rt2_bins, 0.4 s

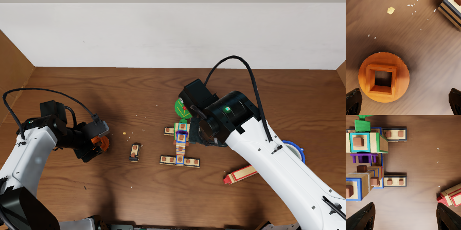R 281 -76 227, 26 -2 -96, -10 -100 -1, 55. L 292 308 106, 24 -22 -94, -79 -61 -6, 79. Camera 54 4 754, 49 3 -87, 3 -100 -2

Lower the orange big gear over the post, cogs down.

0 128 129 127 127 130 128 96 137 150 110 131 145 123 28
